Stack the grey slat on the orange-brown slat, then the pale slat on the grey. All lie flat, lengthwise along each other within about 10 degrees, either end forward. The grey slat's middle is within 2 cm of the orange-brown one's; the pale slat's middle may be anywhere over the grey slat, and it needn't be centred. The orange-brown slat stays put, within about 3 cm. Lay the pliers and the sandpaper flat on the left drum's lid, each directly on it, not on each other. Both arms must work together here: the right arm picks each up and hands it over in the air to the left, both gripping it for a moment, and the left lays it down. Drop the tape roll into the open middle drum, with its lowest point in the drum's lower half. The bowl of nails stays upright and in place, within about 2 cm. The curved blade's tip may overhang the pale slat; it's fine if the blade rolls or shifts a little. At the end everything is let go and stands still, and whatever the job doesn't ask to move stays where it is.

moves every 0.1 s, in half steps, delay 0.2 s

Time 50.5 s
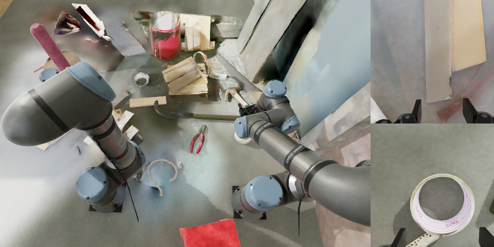C561 R580744375500600500471500596087 L362749397493600506424491564054

R500506500
hold
hold
hold
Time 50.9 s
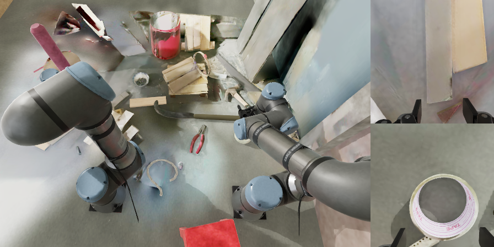C561 R580745375500600500471500596087 L362749397493600505424491564054

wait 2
R505516503 L492510491
R510532509 L483520483
R510546510 L481532481
R510554509 L483540483
R503552506 L488540490
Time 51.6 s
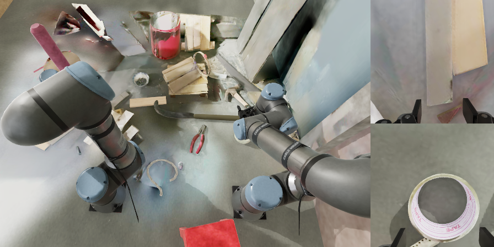C561 R580747376501600500471500596087 L361751396493600505424491564054

R498546500 L493538495
R494536499 L496532499
R491526497 L498526500
R493516497 L500518500
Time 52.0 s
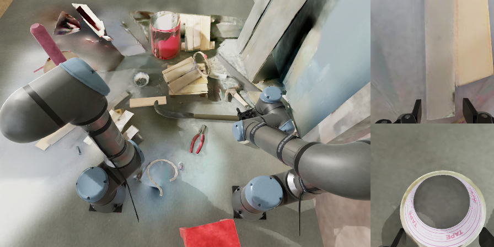C561 R580753376501600500471500596087 L359755394493600505424491564054

R496510499 L500510500
R498506498 L500506500
hold
hold
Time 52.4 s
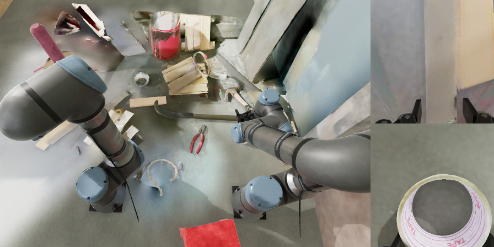C561 R580755376501600500471500596087 L359757394493600505424491564054

hold
hold
hold
R500498500500500500460 L500500500500498500460
R500498500500500500460 L500500500500498500460
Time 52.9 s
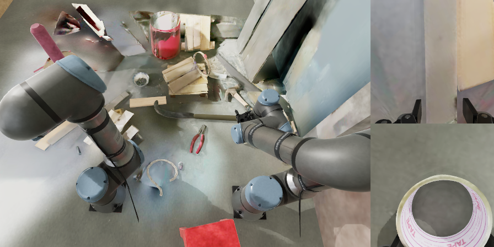C561 R580756376501600500471500596087 L359757394493600505424491564054

R500498500500500500460 L500500500500498500460
hold
R500500502500500502460 L500500500500500500460
R500500502500500502460 L500500500500500500461
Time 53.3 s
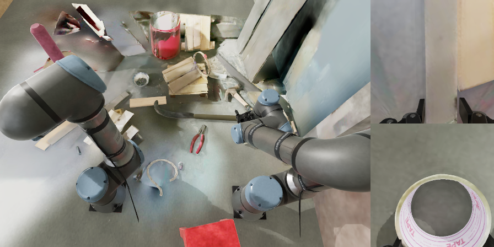C561 R580756376501600499471501596084 L359757394493600505423491564039

R500500502500500502460 L500500500500500500461
L500500500500500500461
hold
hold
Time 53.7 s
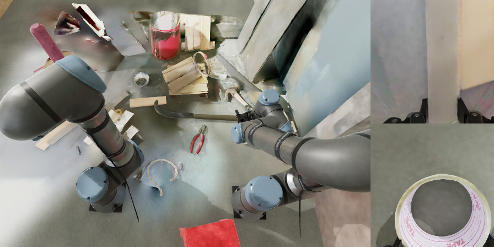C561 R580756376500600500471500596084 L359757394493600505423491564038

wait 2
R500486500 L500486500
R500474500 L500470500
R500446498 L485460496500496498490
R500424500 L467450498499492496490
R486414511502502500490 L430452494498484490490
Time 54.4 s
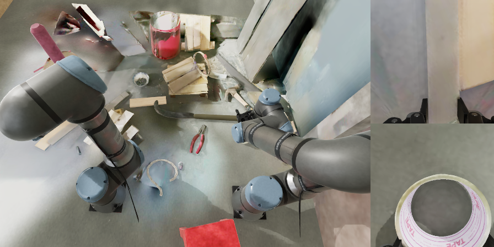C561 R580754376500600500471500596084 L360756394494600505423492564038

R471412523502506502490 L399458489496476487490
R438410553503512506490 L396476487495474485490
R408408581504520510490 L403492488496476487490
R380408604504526513490 L430510492498482490490
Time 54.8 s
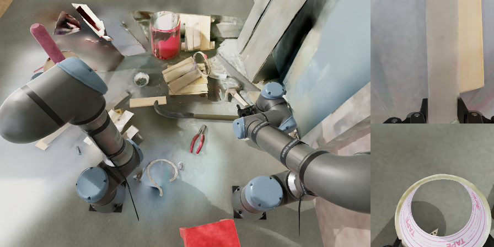C561 R578744378499600500472500596084 L351751393498600503419496558038

R362406619505530515490 L455522496499490494490
R352408629505532515490 L473526498500494498490
R347408636507534515490 L484524501
R347410640507534515490 L489516504
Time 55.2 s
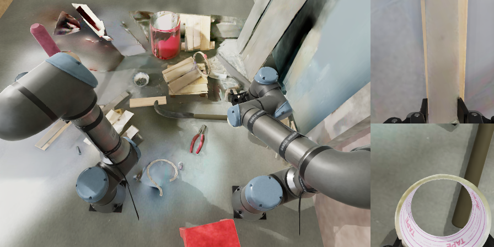C561 R563733391494600503483496598084 L344753391502600502415500552038

R348412644507536515490 L492510503
R348414646505536517490 L496504503
R351414649505536517490 L496502501
R354416653503538518490
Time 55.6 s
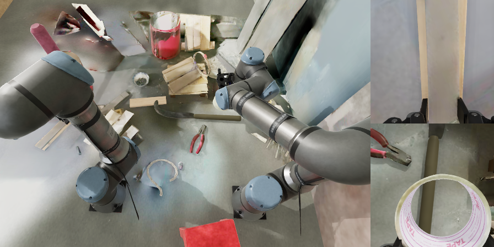C561 R545722408488599507498493600084 L343755392502600502414500551038

R356418654503538518490
R359424660503540518490
R364428663503542518490
R367436671503542520490
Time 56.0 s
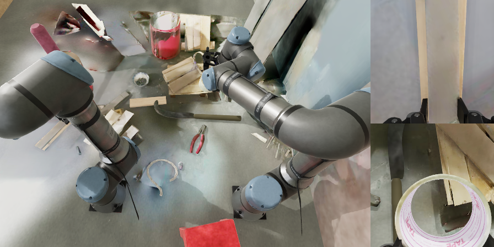C561 R528712427482598511514491599084 L343755392501600502414500551038

R372442676503544520490
R377450681502544522490
R384458686502546522490
R388464690504546524490
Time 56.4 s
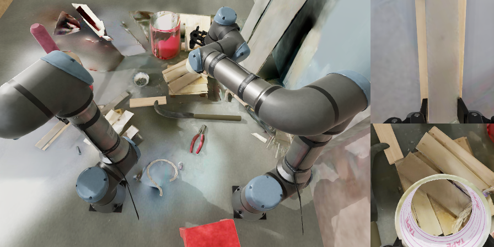C561 R512704448477596516533492594084 L342755392501600502414500551038

R393468691504548526490
R395470694507548527490
R398470696509550529490
R398468696513550528490
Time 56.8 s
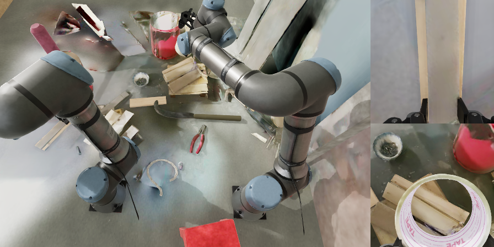C561 R499699471471593523551494586084 L342755392501600502414500552038

R399466694515550530490
R399464694519550529490
R399462692521548529490
R405468679523546527490
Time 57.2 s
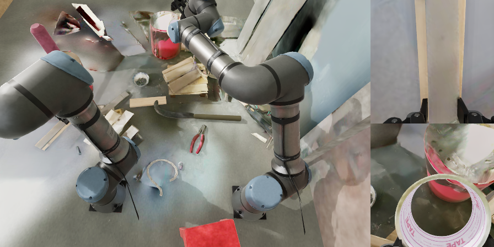C561 R487695495466587535568497573084 L342755392501600502414500552038

R411476665522542525490
R432506625518532519490
R450534590513524514490
R469558554508514509490
